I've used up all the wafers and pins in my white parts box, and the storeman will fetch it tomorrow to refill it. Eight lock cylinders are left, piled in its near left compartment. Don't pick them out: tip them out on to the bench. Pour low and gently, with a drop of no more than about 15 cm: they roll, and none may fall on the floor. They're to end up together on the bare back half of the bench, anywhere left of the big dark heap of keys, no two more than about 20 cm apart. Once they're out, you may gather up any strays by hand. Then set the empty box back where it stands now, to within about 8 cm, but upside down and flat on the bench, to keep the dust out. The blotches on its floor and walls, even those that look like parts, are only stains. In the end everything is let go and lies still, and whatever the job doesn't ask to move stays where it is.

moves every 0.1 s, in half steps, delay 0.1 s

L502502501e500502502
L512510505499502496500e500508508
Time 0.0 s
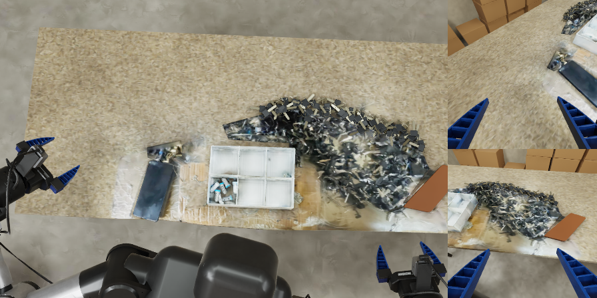C576 R618865279493556582600499509102e583831170 L397867343559557557568502427102e380842245

L526520512496504493500e500518516
L540530521496506491500e501528527
L556536527495508489500e502536534
L572540531493512487500e505540544
L587540534492514485500e507544554
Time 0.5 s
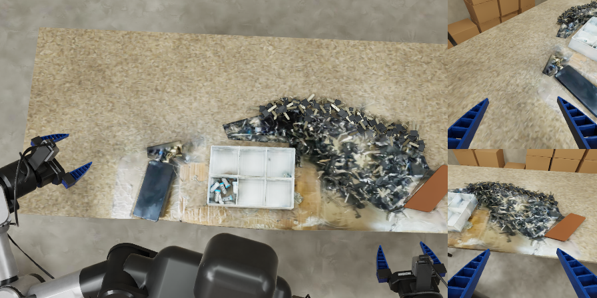C576 R618865279493556582600499509102e583831170 L404873347565555553565496424102e380846250

L601540534490518486500e512544563
L616538535491522488500e516544570
L628534534491524490500e520540580
L638528531492526492500e525536584
L647520527493530496500e529530592
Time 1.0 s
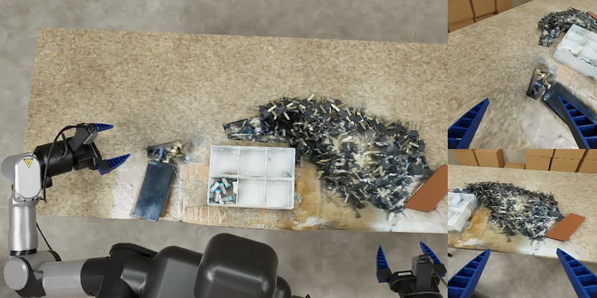C576 R618865279493556582600499509102e583831170 L434885356579551534549481415102e384858268

L649514520494532500500e534522595
L647508512497532503500e539512595
L644504505500532508500e542504593
L638500498501530512500e546494592
L628496492504530516500e547484587
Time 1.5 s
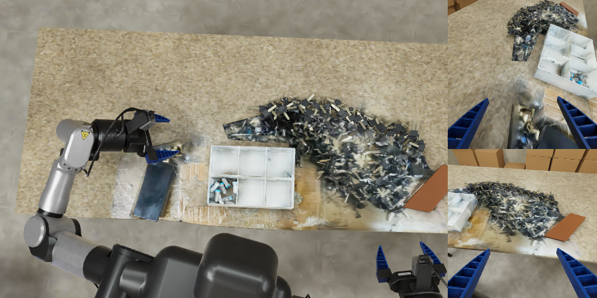C576 R618865279493556582600499509102e583831170 L471888359583555510526477406102e394862292

L615498490506530517500e550476582
L600496489509526520500e548470577
L586498491512522522500e546464569
L574496492514522521500e544462561
L560496493514518521500e542460551
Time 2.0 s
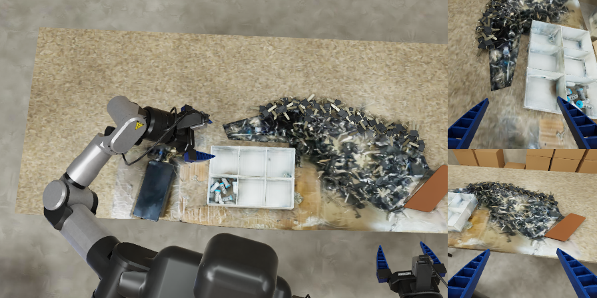C576 R618865279493556582600499509102e583831170 L497888357573568496507486401102e406855311

L548496496513514519500e538460544
L538498497513512517500e532462535
L529498501512510515500e528466528
L519498503510506514500e522472521
L513498503509504510500e516478515
